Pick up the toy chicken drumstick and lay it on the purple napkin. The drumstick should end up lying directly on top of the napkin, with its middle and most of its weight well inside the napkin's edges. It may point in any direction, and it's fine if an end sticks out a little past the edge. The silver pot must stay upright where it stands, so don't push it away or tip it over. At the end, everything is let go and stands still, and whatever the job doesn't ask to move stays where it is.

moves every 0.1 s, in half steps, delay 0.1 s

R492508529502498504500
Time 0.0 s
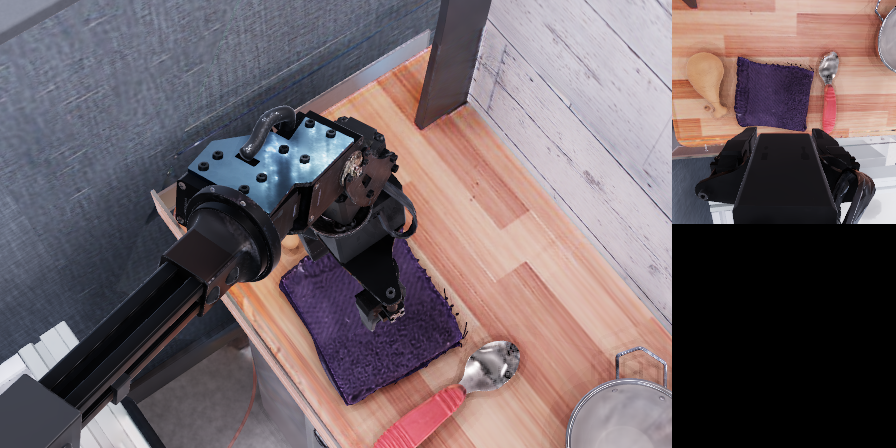C567 R497664311510599495443510581050

R480514561503496507500
R467532593505492511500
R460550610504490513500
R467558596504492513500
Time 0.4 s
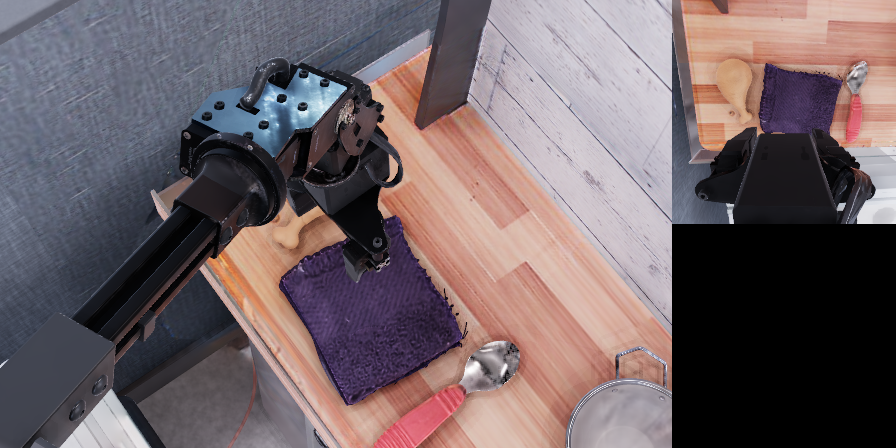C567 R494668323506600497439506579050

R472558576504492509500
R483546537503496505500
R487536511
R493518499
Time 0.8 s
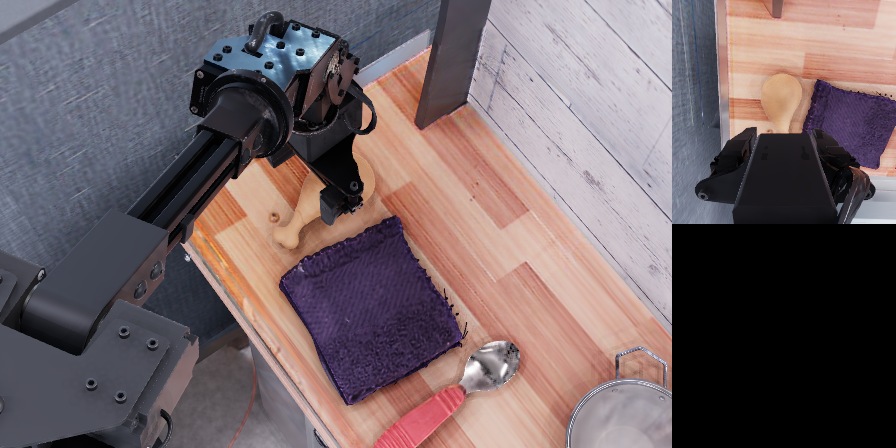C567 R490677335501600499435501576050

R494508501
R494506501
R495504503
R495504503
R494504501
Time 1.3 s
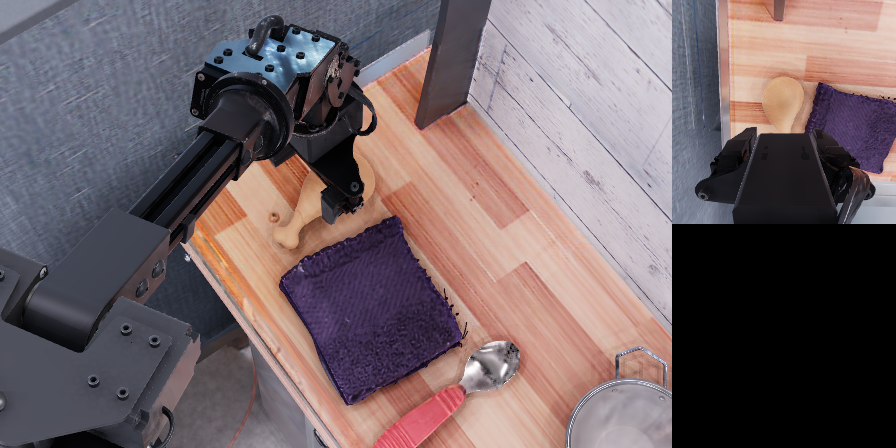C567 R490678335501600500436501576050

R496504502
R496504500
hold
hold
